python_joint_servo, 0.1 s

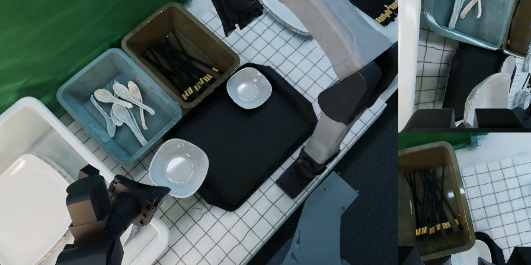R joints -8 107 115 -76 2 6, 379 -349 219, 37 -9 -93, -24 -97 -1, 39. L joints -33 82 67 -44 24 -55, 216 35 177, 18 -60 -78, 21 -75 63, 1. Camera 149 3 778, 18 -19 -97, -70 -71 1
right.servo_j([-0.131, 1.870, 2.007, -1.324, 0.034, 0.102])
right.gripper.move(0.039)
left.servo_j([-0.578, 1.423, 1.167, -0.767, 0.413, -0.968])
left.gripper.move(0.001)

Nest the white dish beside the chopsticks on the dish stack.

right.gripper.move(0.038)
left.servo_j([-0.436, 1.348, 1.144, -0.855, 0.498, -0.806])
left.gripper.move(0.000)
